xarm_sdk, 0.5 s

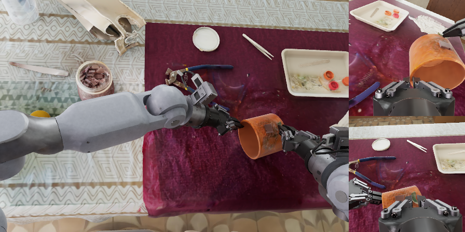R 418 -420 128, 67 1 -74, 1 -100 0, 12. L 452 -342 36, 2 -83 -56, -92 -24 31, 7. Camera 161 -6 886, 35 -15 -93, -4 -99 14
right.set_servo_cartesian([417.5, -420.0, 127.8, -179.8, -42.1, 0.6])
right.set_gripper_position(118)
left.set_servo_cartesian([452.0, -342.1, 36.0, 150.8, -50.3, -52.4])
left.set_gripper_position(68)

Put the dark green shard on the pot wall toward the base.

right.set_servo_cartesian([416.6, -420.2, 121.6, -179.8, -42.0, 0.6])
right.set_gripper_position(0)
left.set_servo_cartesian([451.8, -342.1, 36.3, 150.8, -50.3, -52.4])
left.set_gripper_position(38)
